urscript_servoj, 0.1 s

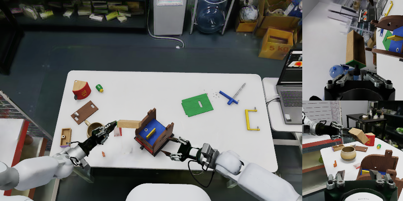R joints -12 17 -50 119 56 -5 -14, 402 -44 222, 37 82 -43, 91 -42 -1, 61. L joints 147 26 -57 -99 7 -12 -57, 498 190 233, 71 -70 -4, -19 -14 -97, 17. Camera 48 -13 1338, 46 3 -89, 3 -100 -2
servoj([-0.2015, 0.3010, -0.8743, 2.0758, 0.9746, -0.0894, -0.2496]) # right
rq_move(81) # right
servoj([2.5711, 0.4584, -0.9904, -1.7351, 0.1269, -0.2150, -0.9921]) # left
rq_move(208) # left

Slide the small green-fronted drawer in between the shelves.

servoj([-0.2883, 0.2499, -0.9331, 2.1537, 0.8460, -0.0137, -0.1013]) # right
rq_move(79) # right
servoj([2.5184, 0.3939, -0.9517, -1.7977, 0.0905, -0.2665, -0.9127]) # left
rq_move(255) # left
